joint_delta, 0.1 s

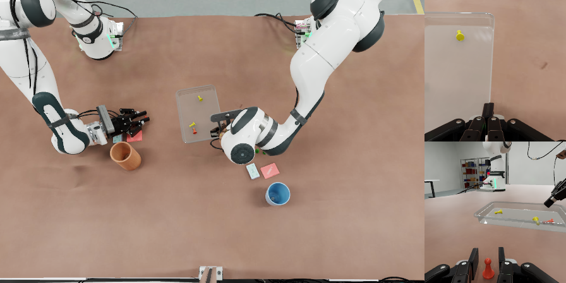R joints 1 46 0 -117 63 94 -165, 375 -272 26, -45 87 -19, 89 46 0, 31. L joints -20 58 -26 -76 -6 105 132, 426 61 30, -60 -13 -79, -21 98 0, 2. Camera 866 32 1037, -35 -2 -94, 0 100 -2

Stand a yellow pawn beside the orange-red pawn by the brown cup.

R501479499487499497508499 L500500500500500500500498
